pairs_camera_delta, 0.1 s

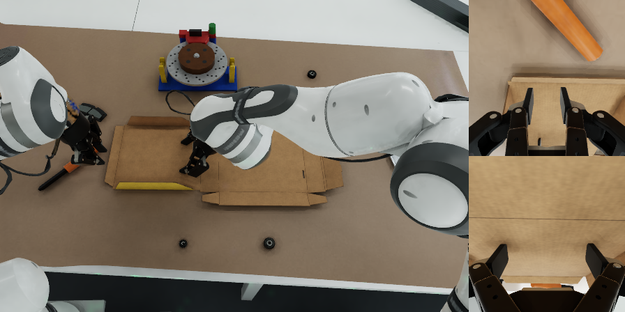R -145 5 941, -67 37 65, 2 88 -48, 87. L -346 -1 870, 16 49 86, -2 -87 50, 35. Camera 837, 4 -49 -87

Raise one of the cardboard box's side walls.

R: position x=+3 y=+6 z=+2 rotation rx=-0.2 ry=+0.5 rz=-0.7 grip=-1 | L: position x=-15 y=+19 z=+13 rotation rx=+1.0 ry=-0.6 rz=+1.6 grip=+1
